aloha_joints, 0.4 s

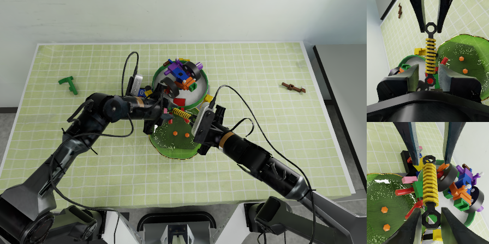R joints 47 63 -50 -23 24 -17, 262 -64 280, 69 50 -53, 72 -37 59, 18. L joints -31 85 -82 -30 53 -77, 294 6 289, 30 -65 -70, -71 34 -62, 28. Camera -3 1 868, 41 -4 -91, -4 -100 3
[-0.541, 1.489, -1.424, -0.516, 0.921, -1.344, 0.28, 0.819, 1.092, -0.878, -0.405, 0.411, -0.295, 0.18]

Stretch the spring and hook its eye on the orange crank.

[-0.442, 1.359, -1.331, -0.548, 0.924, -1.096, 0.28, 0.814, 1.116, -0.922, -0.430, 0.429, -0.221, 0.00]
